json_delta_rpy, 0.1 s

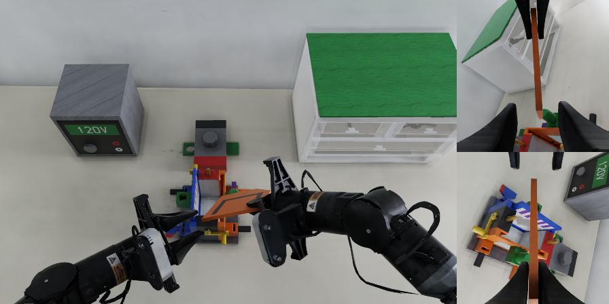R 241 -41 278, 33 61 -72, 75 29 59, 6. L 213 66 262, 56 -77 -30, -73 -29 -62, 33. Camera 4 4 865, 51 0 -86, 1 -100 0

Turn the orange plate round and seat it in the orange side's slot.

{"right": {"position": {"x": 0.1, "y": 0.2, "z": 0.4}, "grip": 0.00}, "left": {"position": {"x": 0.5, "y": 0.2, "z": 0.3}, "grip": 0.32}}
